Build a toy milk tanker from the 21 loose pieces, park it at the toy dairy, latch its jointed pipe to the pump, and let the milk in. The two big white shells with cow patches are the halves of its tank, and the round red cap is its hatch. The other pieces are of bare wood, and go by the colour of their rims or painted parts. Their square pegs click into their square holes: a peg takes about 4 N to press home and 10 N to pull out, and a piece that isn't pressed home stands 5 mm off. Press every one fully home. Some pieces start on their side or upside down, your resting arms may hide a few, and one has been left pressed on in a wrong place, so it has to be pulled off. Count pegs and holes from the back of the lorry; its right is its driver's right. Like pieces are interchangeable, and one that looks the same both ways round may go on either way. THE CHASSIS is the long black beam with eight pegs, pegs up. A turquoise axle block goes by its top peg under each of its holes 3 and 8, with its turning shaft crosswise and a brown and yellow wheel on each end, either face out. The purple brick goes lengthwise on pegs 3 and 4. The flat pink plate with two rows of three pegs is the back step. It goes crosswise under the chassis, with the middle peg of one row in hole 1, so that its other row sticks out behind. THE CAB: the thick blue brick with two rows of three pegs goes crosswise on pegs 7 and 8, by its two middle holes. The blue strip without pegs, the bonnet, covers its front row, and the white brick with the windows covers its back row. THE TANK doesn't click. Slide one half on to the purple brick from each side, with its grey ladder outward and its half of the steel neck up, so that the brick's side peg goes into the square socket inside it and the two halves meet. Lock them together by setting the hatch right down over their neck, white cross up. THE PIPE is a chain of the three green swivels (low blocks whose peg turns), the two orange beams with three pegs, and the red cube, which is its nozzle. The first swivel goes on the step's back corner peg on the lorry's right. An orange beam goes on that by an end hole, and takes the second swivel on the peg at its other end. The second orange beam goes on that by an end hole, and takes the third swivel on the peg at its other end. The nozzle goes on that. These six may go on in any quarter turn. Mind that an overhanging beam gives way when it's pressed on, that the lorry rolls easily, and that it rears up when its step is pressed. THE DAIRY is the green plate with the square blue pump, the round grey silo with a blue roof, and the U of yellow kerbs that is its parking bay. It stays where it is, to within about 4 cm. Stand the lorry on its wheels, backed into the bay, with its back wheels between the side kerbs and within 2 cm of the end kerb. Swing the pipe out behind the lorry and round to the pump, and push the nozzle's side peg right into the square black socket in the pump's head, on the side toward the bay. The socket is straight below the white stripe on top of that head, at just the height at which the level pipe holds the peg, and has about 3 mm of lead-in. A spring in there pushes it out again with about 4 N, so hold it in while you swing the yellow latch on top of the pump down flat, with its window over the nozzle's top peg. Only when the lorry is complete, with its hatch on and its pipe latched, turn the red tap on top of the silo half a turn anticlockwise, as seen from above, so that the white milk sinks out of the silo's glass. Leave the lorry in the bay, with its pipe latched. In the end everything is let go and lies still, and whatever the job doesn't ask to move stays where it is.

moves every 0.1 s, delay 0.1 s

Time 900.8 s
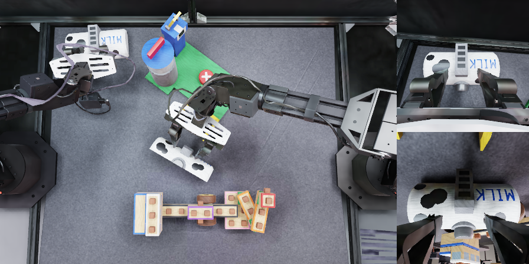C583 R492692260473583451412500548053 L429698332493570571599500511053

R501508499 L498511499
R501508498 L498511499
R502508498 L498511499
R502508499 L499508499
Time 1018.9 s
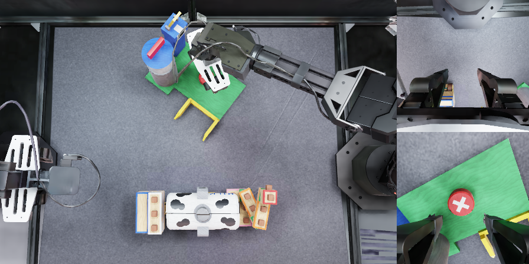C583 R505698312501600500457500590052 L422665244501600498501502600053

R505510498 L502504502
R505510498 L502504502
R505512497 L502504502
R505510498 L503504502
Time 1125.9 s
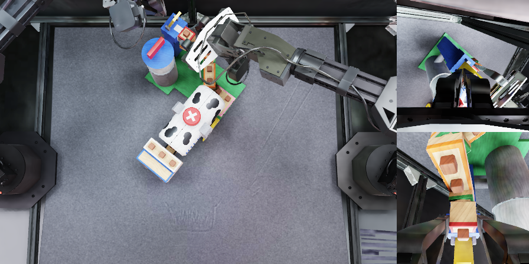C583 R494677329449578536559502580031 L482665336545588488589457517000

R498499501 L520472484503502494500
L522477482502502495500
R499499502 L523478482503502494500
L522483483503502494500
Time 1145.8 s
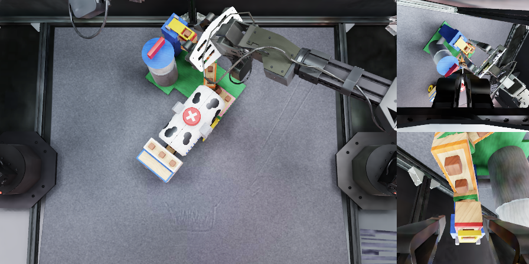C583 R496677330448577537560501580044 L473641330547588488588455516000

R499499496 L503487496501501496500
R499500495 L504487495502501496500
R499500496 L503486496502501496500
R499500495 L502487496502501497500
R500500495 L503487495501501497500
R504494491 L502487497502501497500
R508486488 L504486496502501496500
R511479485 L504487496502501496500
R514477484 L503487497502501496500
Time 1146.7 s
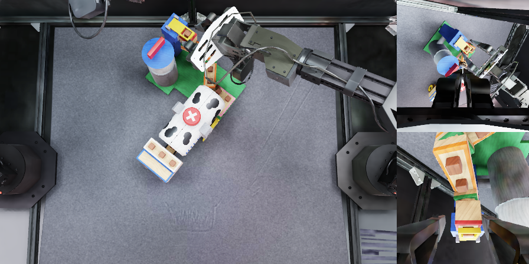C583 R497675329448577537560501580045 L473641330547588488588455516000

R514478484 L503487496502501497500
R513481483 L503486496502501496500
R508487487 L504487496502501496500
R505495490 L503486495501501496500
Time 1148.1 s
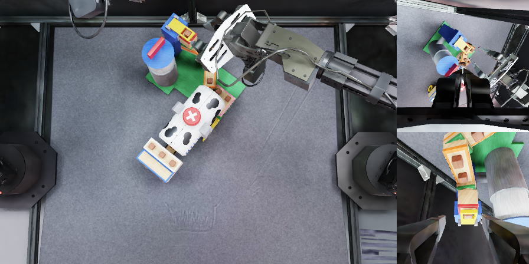C583 R501668326448577538560501580045 L473641330547588488588455516000

R501498492 L503487496501501496500
R501499492 L502486496502500496500
R501498491 L503487495502501496500
R502499492 L503487495501501497500
R501498492 L502487495501501497500
R501499492 L503486496502501497500
R501499492 L504485496502501496500
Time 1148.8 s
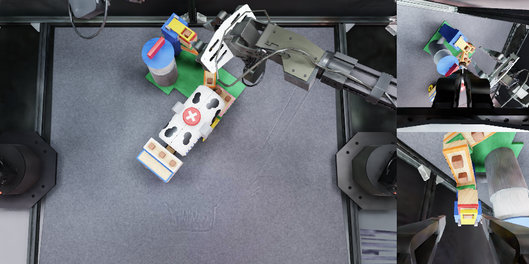C583 R501668326448577537560501580045 L473641330547588488588455516000

R501498492 L504485497502500496500
R501498492 L504486496502501496500
R501499491 L504487496502501496500
R501499491 L504487496502501496500
R501498492 L504486496502501496500
R502499493 L503486496502501497500
R500499491 L503487495501501497500
R501499492 L504487496502501496500
R500498491 L503486497502500496500
R501499492 L503486497502501496500
R501498492 L503486496502501496500
R501499492 L503486496501501496500
R501498492 L503486495501501496500
R501498492 L503487496502501497500
R501498492 L503487497502500497500
R501499492 L503487497502500496500
R501498492 L503486496502501496500
R502499492 L503486497502501496500
R500498492 L503487495501501496500
R501498492 L503487496501501497500
R501499492 L502487495501501497500
R507497484495504501500 L505490490505509501514
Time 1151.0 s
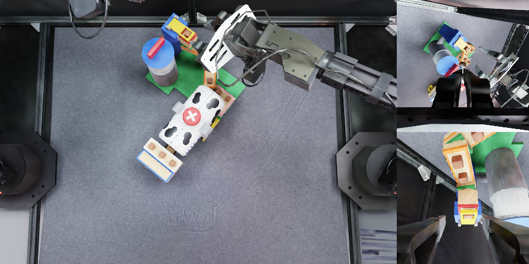C583 R501668326448577537560501580045 L473641330547588488588455516000

R513497475490510502500 L506496485508516506509
R522495460481518504507 L510500479511523510513
R528493448476523505507 L512504475512527512507
R536493437471530505506 L511503474512528512514
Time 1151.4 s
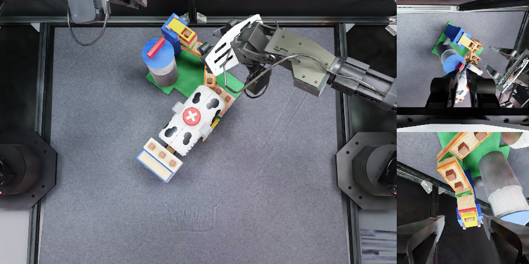C583 R507667320451580534573516566049 L473642327535593488593464495013

R542495432468535504500 L510505475512527513510
R547497430468538502500 L510505476512527513514
R550499431469538501500 L510505477512527513510
R552500433471539498500 L510503479511524511512
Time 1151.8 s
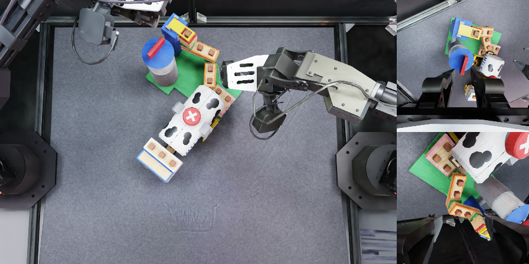C583 R524663297459589522591540507053 L476647319510599493589488456033

R554500434472541497500 L509503481509521510507
R556502435475541494500 L506499487506513506500
R557502437477542492500 L504495493503506501500
R559503439480542490500 L503493496501503499500
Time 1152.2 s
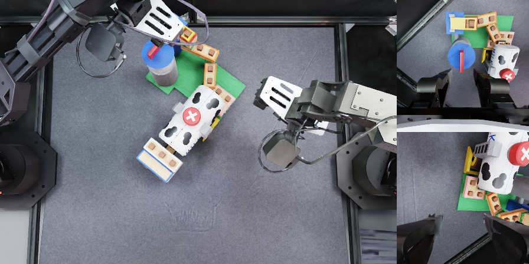C583 R542661276470595512578531446053 L477650315499600499581500441039

R561504442482543489500 L503493498501502498500
R562504445486543488500 L503492497501502497500
R562504447488544486500 L503493497501502497500
R557505453491539486500 L503493496501502497500
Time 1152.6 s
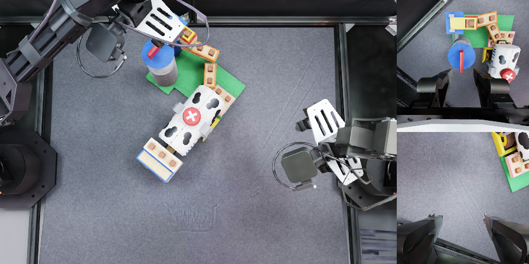C583 R561659258485599505533510406053 L477650315499600499581500441039

R552505460494534486500 L501492496
R537513473497521490500 L502491496501502498500
R524521483498510492500 L502491496501502498500
R513518491499504494500 L502492496500502498500
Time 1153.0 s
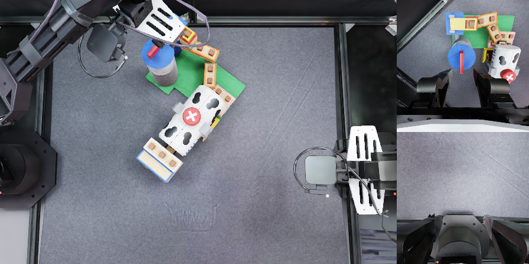C583 R574661248495600502501503400053 L477650315498600499581501441039

R507512495499501496500 L503490496501502497500
R505508495499499496500 L503491497501502497500
R505507496500499496500 L503492497500502497500
R505507497500499496500 L503492496501502497500
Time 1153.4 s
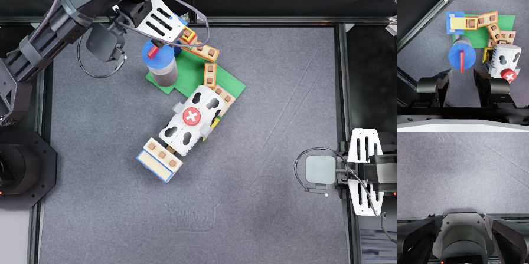C583 R574662248496600502499502400053 L477650315498600499581501441039

R504506497500498496500 L503492496501502497500
R504506497500498496500 L503491497501502497500
R504506497500498496500 L503492496500502497500
R505506498500499496500 L502492496500502497500
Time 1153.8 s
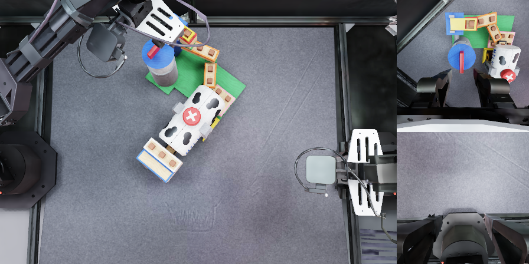C583 R574662248496600502499502400053 L477650315499600499580501441039

R504507497500498496500 L502491496501502498500
R505506497500498496500 L503491496501502497500
R505506497500498496500 L502492496
R504507497500499496500 L503492496500502497500
R505506497500498496500 L503491495500502497500
R505506497500498496500 L503491496501502497500
R505506497500498496500 L503491496501502497500
R505506497500499496500 L502491497501502497500
R505507497500499496500 L501496497501502498500
R505506497500498496500 L501501497
R505507497500498496500 L501499497501501497500
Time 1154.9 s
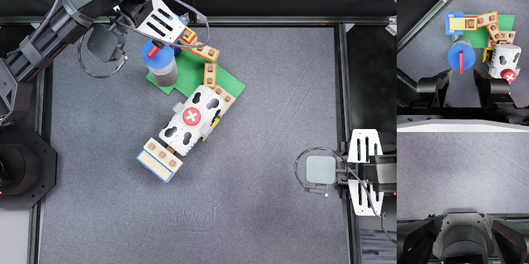C583 R574662248496600502499502400053 L477652315498600499580501440039

R505507497500498496500 L500495496501501496500
R504507497500498496500 L500495496501502497500
R505506497500498496500 L501495496501502496500
R505506497500499496500 L500496497501501497500
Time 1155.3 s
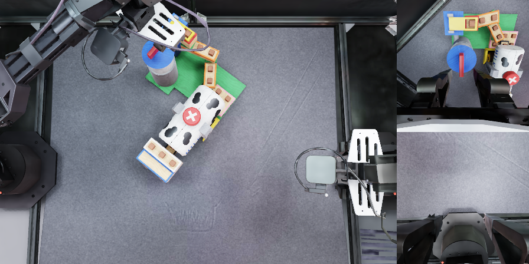C583 R574662248496600502499502400053 L477655315498600499580501440039

R505507497500498496500 L500496497501501497500
R505506497500498496500 L500495496501502497500
R505507497500498496500 L500492497501501496500
R505506497500499496500 L501490497501501496500
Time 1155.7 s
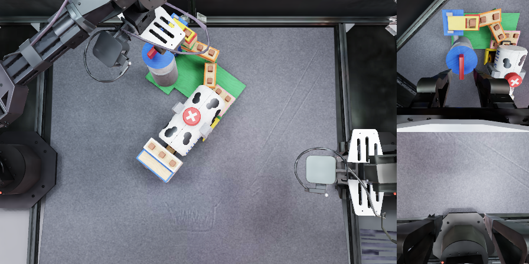C583 R574662248496600502499502400053 L477658315498600499580501440039

R504507497500499496500 L500487497501501496500
R504507497500498496500 L501488497501501497500
R504506497500498497500 L501487497501502497500
R504506497500498496500 L500489497501501497500
R505507497500498496500 L501489497501501497500
R505507498500498496500 L501489498501501497500
R505506497500498496500 L502488497501501497500
R504506497500499496500 L502488497501501496500
R505507497500498496500 L502488497501502496500
R504506497500498497500 L501489497501501497500
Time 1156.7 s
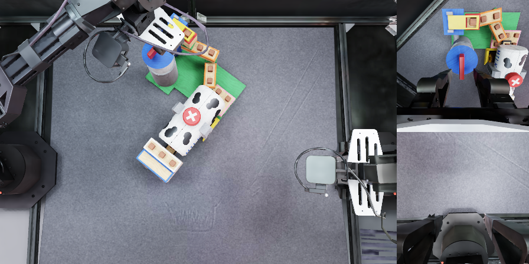C583 R574663248496600502499502400053 L477658315498600499580501440039

R505507497500498496500 L501488497501501497500
R504506497500499496500 L501489496501501497500
R505507497500499496500 L501487497501501497500
R505506497500498496500 L501490497501501497500
R505507497500499496500 L501494497501502497500
R505506497500498496500 L501495497501501497500
R505507497500498496500 L500496498501501496500
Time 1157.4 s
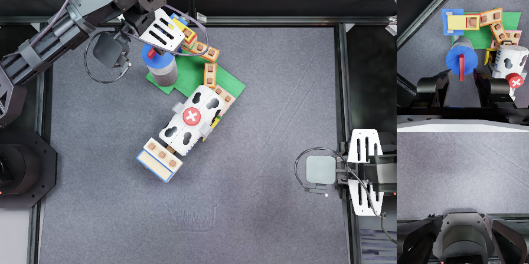C583 R574663248496600502499502400053 L477659315498600499580501440039

R505506497500498496500 L499495498501501496500
R504506497500499496500 L500494498501501496500
R505507496500498496500 L501490497501501497500
R505506497500498496500 L502489497501502497500
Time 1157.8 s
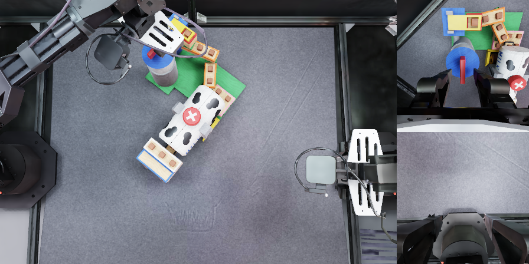C583 R574663248496600502499502400053 L476661315498600499580501440039

R504506497500499496500 L501488497501501497500
R505506497500499496500 L501489498501501497500
R504506497500499496500 L501489498501501497500
R505506497500498496500 L502487497502501496500
R505507497500498496500 L502488496501501497500
R505506497500499496500 L502488497501501497500
R504506497500498496500 L501487497501501497500
R504506497500498497500 L502488497501501497500
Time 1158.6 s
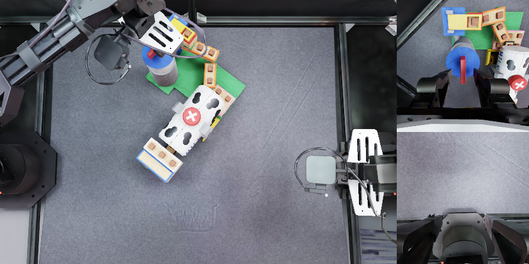C583 R574663248496600502499502400053 L476661315498600499580501440039

R505507497500498496500 L502489498501501496500
R505507497500499496500 L502488497501501496500
R505506497500498496500 L503487497502501496500
R504506497500498496500 L502488496501501497500
R504506497500498496500 L502488496501502497500
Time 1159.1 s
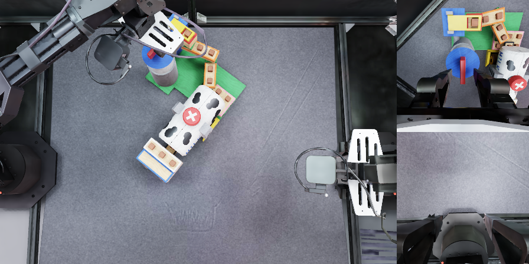C583 R574663248496600502499502400053 L476661315498600499580501440039

R505507497500499496500 L501489496501501497467
R505506497500499496500 L502488497501501497467
R504506497500498496500 L501488497501501497480
R505506497500498496500 L502488497501501497500
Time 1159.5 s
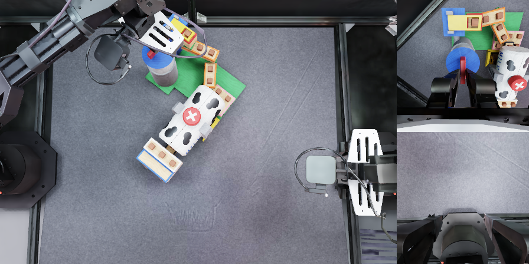C583 R574663248496600502499502400053 L476661315498600499580501440010

R505507497500498496500 L501488497501501497500
R505506497500499496500 L501488497501501497500
R505506497500499496500 L501488497501501497491
R505507497500498496500 L502488496501501497491
R504506497500498496500 L502488497501501497491
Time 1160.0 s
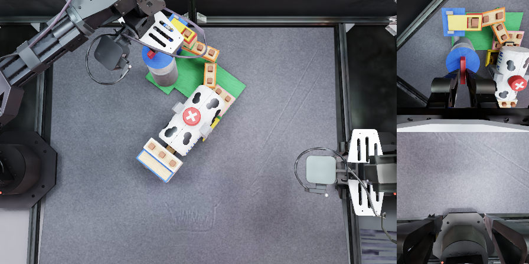C583 R574663248496600502499502400053 L476661315498600499580501440010

R504506497500498497500 L502488496501502497491
R504506497500498496500 L501488497501501497491
R505507497500499496500 L502488497501501497491
R505507497500498496500 L501488497501488497491
R505506497499498496500 L501487497501475496491
R505507497500498496500 L502488496501463496491
R504506497500499496500 L501488497501456496491
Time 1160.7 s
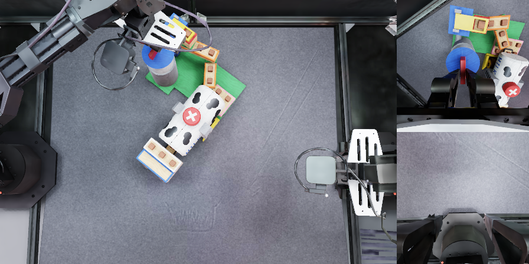C583 R574663247496600502499502400053 L476661315498600499594501465010

R505506497500499496500 L501488497501454497491
R505507497500499496500 L502488497501453496491
R504506497500499497500 L501487498502453496491
R505507497500499496500 L501488498502453496491
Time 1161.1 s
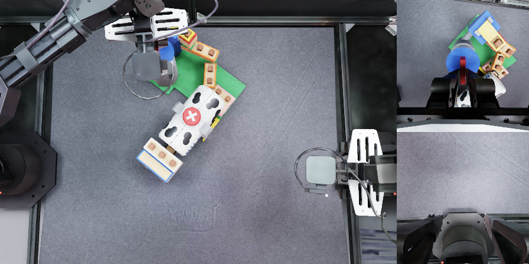C583 R574663247496600502499502400053 L477661315499600499596502528010

R505507498500499496500 L501488497502453497491
R505507497500499496500 L500489498502452497491
R504506497500499496500 L500488498502453497491
R505507497500499496500 L502488497502453497491
